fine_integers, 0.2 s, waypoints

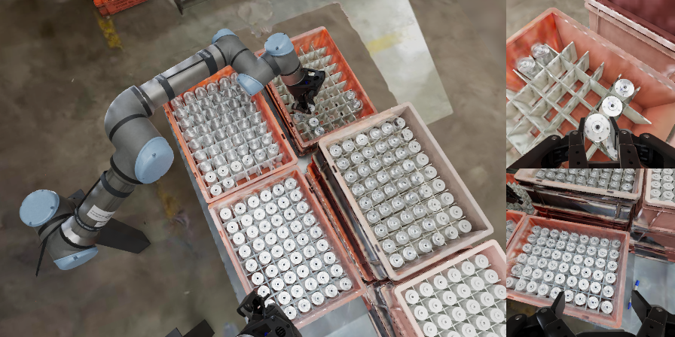R 375 -362 420, 52 2 -85, 0 -100 -2, 88. L 901 58 125, 20 -42 -88, -90 -43 0, 35. Camera 370 -273 1265, 19 24 -95, 78 -63 0
37550,-36177,41994,-30031,18,-8430,8758,90083,5846,12479,23858,-15031,5959,3460

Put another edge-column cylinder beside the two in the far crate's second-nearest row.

37551,-36177,41997,-30031,18,-8430,8760,90067,5829,11477,23860,-15028,5956,0
